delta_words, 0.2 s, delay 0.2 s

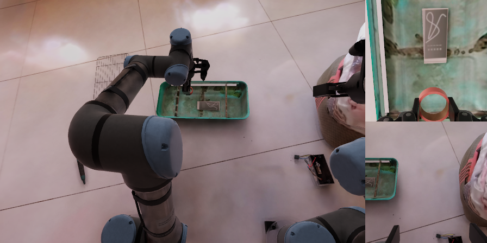R 357 533 344, 1 88 47, 100 2 -6, 88. L -62 836 607, 0 100 0, -10 0 -100, 39. Camera 962, -9 88 46, 99 11 0

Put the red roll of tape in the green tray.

L left 5 down 1 near 10 tipaway 0 close 39
